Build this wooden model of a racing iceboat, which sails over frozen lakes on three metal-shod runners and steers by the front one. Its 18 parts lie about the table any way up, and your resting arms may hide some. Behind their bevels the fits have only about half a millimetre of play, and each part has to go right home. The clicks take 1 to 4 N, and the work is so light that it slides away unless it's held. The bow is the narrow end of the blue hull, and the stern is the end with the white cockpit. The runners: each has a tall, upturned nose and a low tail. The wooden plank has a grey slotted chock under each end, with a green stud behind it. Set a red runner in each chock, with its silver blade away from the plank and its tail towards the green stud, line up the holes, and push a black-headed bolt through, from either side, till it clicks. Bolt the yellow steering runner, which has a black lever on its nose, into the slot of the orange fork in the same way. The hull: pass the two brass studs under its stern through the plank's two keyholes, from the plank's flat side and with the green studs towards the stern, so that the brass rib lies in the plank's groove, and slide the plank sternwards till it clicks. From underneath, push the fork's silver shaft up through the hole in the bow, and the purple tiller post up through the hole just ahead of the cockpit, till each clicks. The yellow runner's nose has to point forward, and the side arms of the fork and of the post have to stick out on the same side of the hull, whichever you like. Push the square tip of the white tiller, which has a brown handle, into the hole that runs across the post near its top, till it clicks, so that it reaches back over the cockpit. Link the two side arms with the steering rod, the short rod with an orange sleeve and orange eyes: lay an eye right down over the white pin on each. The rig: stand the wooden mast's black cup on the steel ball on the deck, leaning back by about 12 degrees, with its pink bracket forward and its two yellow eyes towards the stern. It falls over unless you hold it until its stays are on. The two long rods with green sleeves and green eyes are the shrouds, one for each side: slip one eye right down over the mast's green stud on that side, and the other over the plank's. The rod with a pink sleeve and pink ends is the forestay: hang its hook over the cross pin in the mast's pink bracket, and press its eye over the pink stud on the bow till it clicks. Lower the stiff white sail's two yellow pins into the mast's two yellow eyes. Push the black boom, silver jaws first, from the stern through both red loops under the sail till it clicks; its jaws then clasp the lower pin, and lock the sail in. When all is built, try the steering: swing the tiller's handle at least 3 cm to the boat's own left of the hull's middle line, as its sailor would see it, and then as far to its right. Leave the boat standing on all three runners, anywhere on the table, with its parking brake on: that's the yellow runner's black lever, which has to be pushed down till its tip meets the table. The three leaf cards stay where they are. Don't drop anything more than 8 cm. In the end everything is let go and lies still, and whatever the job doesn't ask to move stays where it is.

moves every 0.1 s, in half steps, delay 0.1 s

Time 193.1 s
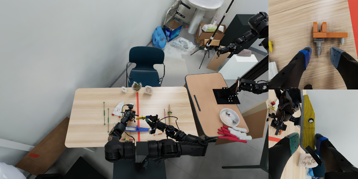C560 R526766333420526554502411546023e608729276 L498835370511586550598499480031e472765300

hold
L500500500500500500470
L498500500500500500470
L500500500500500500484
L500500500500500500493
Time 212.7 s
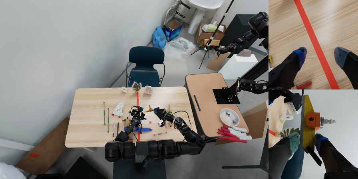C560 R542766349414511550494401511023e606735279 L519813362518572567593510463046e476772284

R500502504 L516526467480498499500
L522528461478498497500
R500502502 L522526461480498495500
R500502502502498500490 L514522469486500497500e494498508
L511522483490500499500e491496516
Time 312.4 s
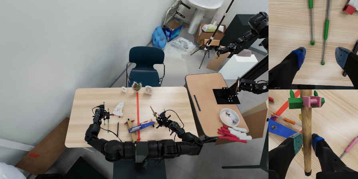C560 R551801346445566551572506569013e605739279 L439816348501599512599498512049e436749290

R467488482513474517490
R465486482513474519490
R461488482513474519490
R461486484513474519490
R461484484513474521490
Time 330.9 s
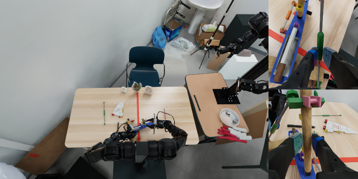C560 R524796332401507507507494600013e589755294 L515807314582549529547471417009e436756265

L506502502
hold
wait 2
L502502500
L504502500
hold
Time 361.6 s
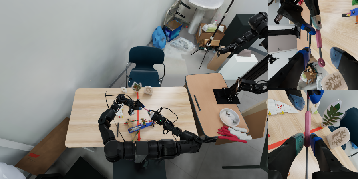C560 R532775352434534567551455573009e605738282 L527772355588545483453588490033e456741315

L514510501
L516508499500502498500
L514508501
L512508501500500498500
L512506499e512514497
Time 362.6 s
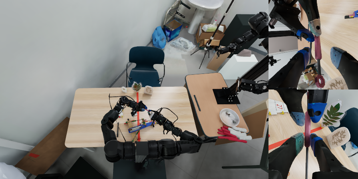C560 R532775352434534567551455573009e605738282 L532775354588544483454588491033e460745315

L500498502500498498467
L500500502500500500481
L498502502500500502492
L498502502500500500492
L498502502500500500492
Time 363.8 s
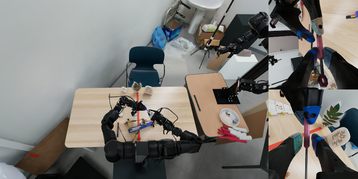C560 R532774352434533567552455573028e605737282 L533775354589543483455589491009e460745315

R500506498
R500506498
R500506496
R500506498
R519496477 L498486504500496498492
R540486458496500502500 L494474506500492494492
R540488456494502502500 L496472506502494492492
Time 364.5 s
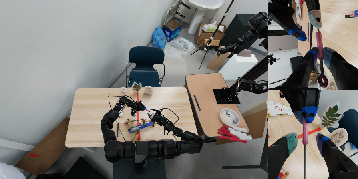C560 R535771349433532567552455573029e606735281 L531774356589542485456589489008e458745314

R515496483485506511500 L496484508503490488492
R492498504479510523500 L491494512503486482492
R483498515479512527500 L485500513501482482492
R481498515479512527500 L485498515501482482492
R485498517479512527500 L487494513503484480492
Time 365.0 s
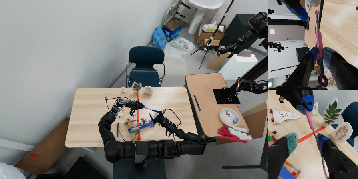C560 R535769349434529569566477572029e607731279 L528771359595531498469594486009e455748310

R485498517479512527500 L487496513503482480492
R483498517479512527500 L487498513503482480492
R483496517479512527500 L487496513503482480492
R483496519479512527500 L487496515503482482492
R483498519481512527500 L485496515503482482492
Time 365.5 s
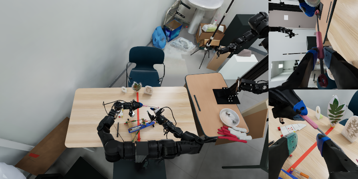C560 R532766354435525572575508565029e605738281 L525771363598515514487598486009e453753305

R483498517481512527500 L485496515503482480492
R483498517478512529500 L485498515503482480492
R483496517478512529500 L485498515501482480492
R483496517479512527500 L485498517501480482492
R483496517479510527500e474546497 L485498517503480482492
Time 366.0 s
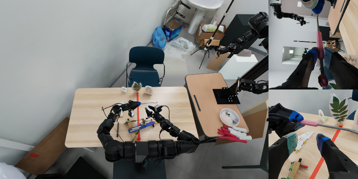C560 R529764359438522575577538551029e601745283 L520770368595499530505599488009e453757301

R481496517480510529500e468552494 L487496515503482480492
R483498517478514531500 L487498515501482480492
R483500515476512529500 L485498515501482480492
R481498515478510529500 L485498515503482480492
R481496517480512529500e450552491 L485500517503482480492
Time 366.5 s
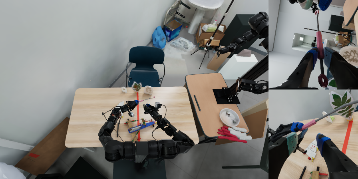C560 R526762365442520579568565534029e593755283 L516769372588482544523597494009e455761298

R481496517480512529500e441556489 L485500517501482480492
R483498515478512531500 L485500517501480482492
R485498517478512529500 L485498517501480482492
R481496515478510529500 L485498515501482480492
R479498519487506519500e438534501 L489498511501486484492
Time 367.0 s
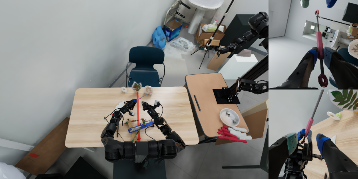C560 R522761370447520582552584513029e582764284 L512768376575468557538592501009e459764297

R481502519493502512500e446526503 L494502508501492490492
R485508517494502508500 L496500506502494492492
R487506513496500504500 L496498506500494494492
R487502511498500504500 L498496504500496494492
R487504511e458514500 L498496504500496494492e518510493
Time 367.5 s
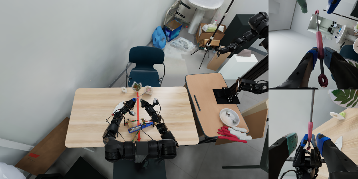C560 R520761374448520583547588508029e573769285 L510768378570464561543590504009e462765296

R485506511498498504500e452516497 L498498504500496494492e520510493
R487506511496500506500 L496498504500494494492
R492508504
R494502500
R494502498e482506495
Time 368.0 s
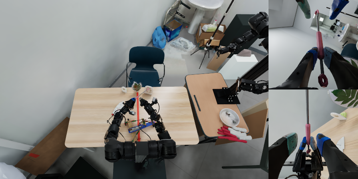C560 R519762377448520583546589507029e567771285 L510768378568462563545589505009e464766296

R494502498e482506493
R494502498
R496504496
R494504496
R494504498
R494504498
R494504496
R494504496
R494502496
R494502498
R494504498
R486508507
R479512515500498502500
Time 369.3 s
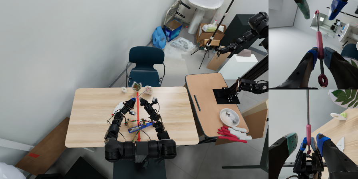C560 R518762377448521583546589506029e564771286 L510768378568461563546589506009e464766296

R479508513
R479506509
R481506509500496502500e476502505
R479506509e476502505
R484506507
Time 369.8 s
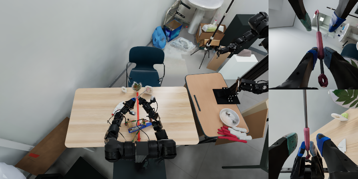C560 R515764381448520583544589506029e561771288 L510768378568461563546589506009e464766296

R488504505
R486504507
R485506509
R490502505
R490502499
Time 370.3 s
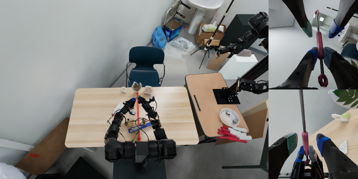C560 R514764383448520583544590506029e559771289 L510768378568461563546589506009e464766296

R490502495
R490502495500496502470
R490502495500496502470
R492502496500498500485
R492504496500498500492
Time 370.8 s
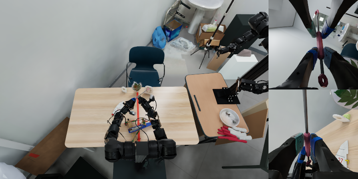C560 R514764383448519583544590507009e559771290 L510768378568462563545589505009e464766296

R492504498500498502492
R492502498500498502492
R494504498
R494502498
R494502498
R492502498
R492502496
R494504496
R494502498
R492502498
R492502498
R494504496
R494504496
R494502498
R494502498
R492502496 L500502500500500500522
R492504496 L500500500500500500522
R492502498 L500500500500502500516
R492502496
R492504496
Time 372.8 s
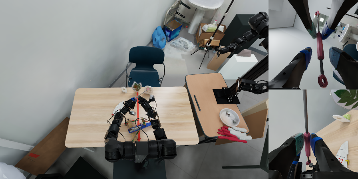C560 R514764384448519583544590507009e559771290 L510768378568461562545589506029e464766295

R492502496
R492502496
R492502496 L483510479498498498500
R492502496 L464520456496498498500
R492504496 L457530448494500500500
R494504498 L479516441482500493500
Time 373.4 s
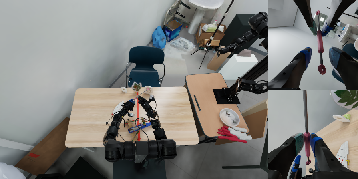C560 R514764383448519583543590507009e558771290 L504771372567462564546589504029e461768288

R496502498 L506500432471500486500
R496502498 L520496425467502484500e477512405
R496500498 L522496427467500482500e485506413
R503492490504492492492 L518496433469498482500
R511484483509488484492 L517500435467500484500
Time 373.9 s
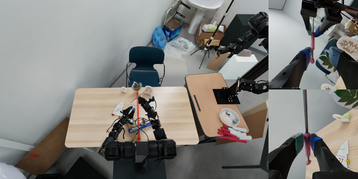C560 R513764383447519582544589508009e560771289 L507771357561473574558579481029e454769270

R521496477515484477492 L517504439467502484500
R524516471519482473492 L517506441467500484500
R526530469518482471492 L517508445465500484500
R524530469515480473492 L519510447465500484500
R524526469517480473492 L517512451467500484500
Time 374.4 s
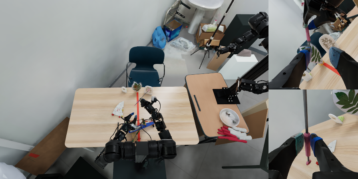C560 R519765377439519577559575528009e571769286 L510774344557488581569561461029e452767256

R524528469518482471492 L519514451467500484500
R524530467516482471492 L518518455465500484500
R524528469515480473492 L518520457465502484500
R526526469517480473492 L518522463465500484508
R526528469517482473492e529486480 L518524465465500484508
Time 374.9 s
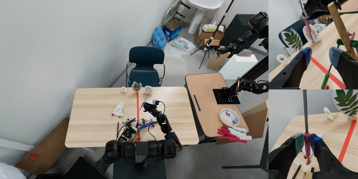C560 R524771369432522570569553550009e581766281 L514779334555506583577536447032e452764248

R526532469516482471492e527486479 L520524467465500484505
R528528471515482473492 L520526469467500484500
R531526474517484473492 L520528471467500484500
R531528474517484473492 L517532475465500484500e521498479
R532528472515482473492 L517532479465500484500e523502483
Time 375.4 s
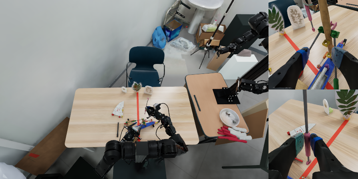C560 R529778361428528563569526567009e588761277 L519787327558523578580506440037e455763244

R532528472515482473492 L513534485465498484500
R532530472515484473492 L522538503473498489500
R530530472515484473492 L533542524478498491500
R530528472517482473492e534464496 L523526521490500495500
R532526472517482473492e536460498 L510510507
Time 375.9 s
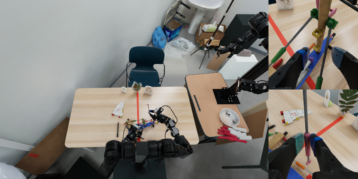C560 R536783354426535557561499580009e594756274 L523795329558533574581485443037e461766245

R530532468514482471492 L502504496
R528532469514482471492 L502502496
R528532467516482471492 L502502496
R530530470515482473492 L502502496
R528530469513484475492e522464501 L502502496
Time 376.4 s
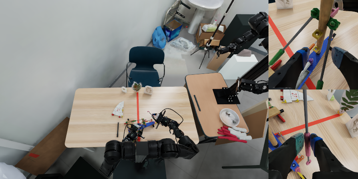C560 R542790346427545552543472586009e600749273 L523795329558533574581485443037e462767246

R525526475511486479492e520466503 L502502496
R519522477507488480492 L502502496
R507518486505494488492
R497516488502496494492
R491516487
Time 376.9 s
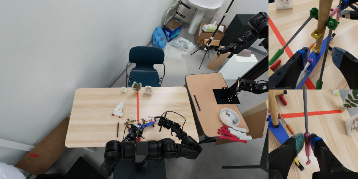C560 R546795342430550550532460586009e603744273 L524795329559533574580485443037e462767246

R491514489500498498492
R491514489
R491514489500498496492
R491512489
R494508494
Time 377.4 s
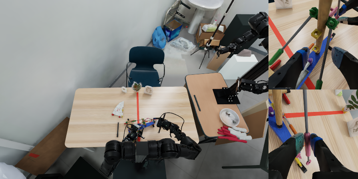C560 R544798341430551550531458586009e602745272 L524795329559534574580485442037e462767246

R498506496
R500504498
R500504498
R500504498
R500504498
R500504498
R498504498
R498502498
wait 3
R498504498502502498492 L509506511498494500500
R496506498 L519512519498490500500
R492506496 L519508519498492498500
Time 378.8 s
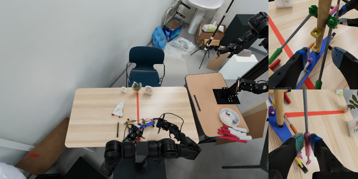C560 R543799340431551551531457585009e602746272 L526797330557534575582484445037e464768246

R494504498 L513508517498494498500
R496504498502502500492 L511508517500492500500
R496504500 L513506515500494500500
R494504498 L511506513498494500500
R496504498 L507504512500494500500
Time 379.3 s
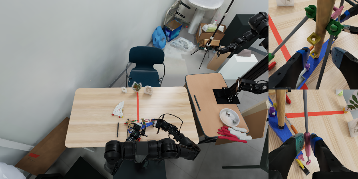C560 R542800340431551552531457585009e601747271 L528799333553535577584483449037e469770249

L508502508
L505504510e497506516
L507504514e497508520
L503500512500494500463
L502498508500494500463
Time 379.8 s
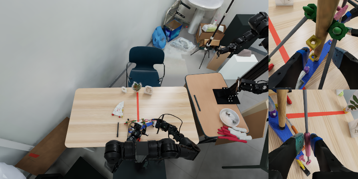C560 R542800340431551552531457585009e601747271 L530800334554535576584483448023e469771251

L502496506500494500477
L502496506502494500488
L502496506502494500488
L502496504500494500488
L502496504
L502496506
L502494506
L502496506
L502496506
L502496506
L502496506
L502496506
L502496504
L502496506
L502496506
L502496506
L502496504
R500502500502502500492 L502496504
R500502498 L502496504
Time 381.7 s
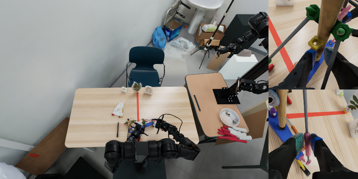C560 R542800340431550552532456584009e601747271 L530800334554535576584483448013e469771251

R496506496502500496492 L502496504
R494508496502498492492 L502496506
R492504496 L502496504
R496500500 L502496504
L502496504
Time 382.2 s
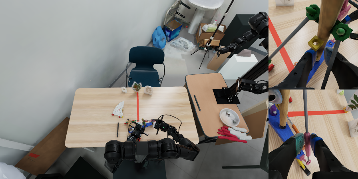C560 R541801339433552553530454584009e600748271 L530800334554535576584483448013e469771251

L502496504
L502496504
L502496504
L502496504
L502496504
L502496504
L502496504
L502496504
L502496504
L502496504
R502502500 L502496504
R504504500 L502496504
R504508502 L502496504
R506510502 L502496504
R508512502 L502496504
R512516503 L502496504
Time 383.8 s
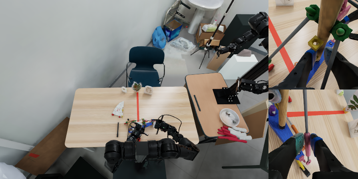C560 R541802340432551553530454583009e600749271 L530800334554535576584483448013e469771251

R510512501 L502496504
R510512501 L502496504
R510514503 L502496504
R508512500 L502496504
R510510501 L502496504
